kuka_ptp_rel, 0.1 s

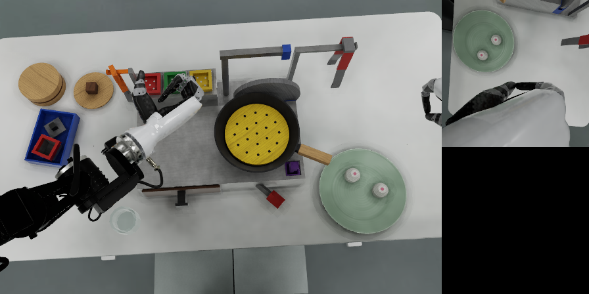R joints 83 -82 5 105 -83 28 -1, 394 -345 216, 6 19 -98, 98 16 9, 0, tips -1 134 189, -1 159 210, -15 120 159, -37 126 154, -58 132 150. L joints -59 38 -20 -103 -148 -9 -13, 499 93 206, 97 9 -21, 1 -94 -34, 84, tips 3 81 196, 4 192 207, 18 115 159, 40 119 155, 62 123 151. Camera 150 -4 866, 30 1 -95, -5 -100 -3

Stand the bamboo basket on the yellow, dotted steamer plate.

L: PTP_REL {A1 3.59, A2 -1.89, A3 -5.60, A4 2.48, A5 0.00, A6 -1.79, A7 -1.08}
L: GRIP(94.5)
L: SET_thumb({thumb_x -0.1, thumb_y -1.1, thumb_z -0.4})
L: SET_index({index_x -0.3, index_y 1.2, index_z -0.7})
